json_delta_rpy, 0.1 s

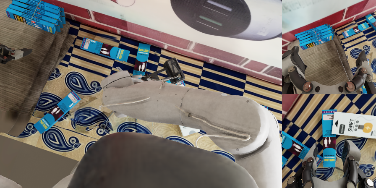R 366 20 55, 34 -37 -87, -73 -68 0, 59. L 362 448 214, 76 -31 -57, -39 -92 -3, 121. Camera 183 25 1013, 16 5 -99, 30 -95 0

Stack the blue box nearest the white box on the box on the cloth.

{"right": {"position": {"x": 0.0, "y": 1.3, "z": -4.9}, "rotation": {"roll": -0.2, "pitch": -0.1, "yaw": 0.0}}}
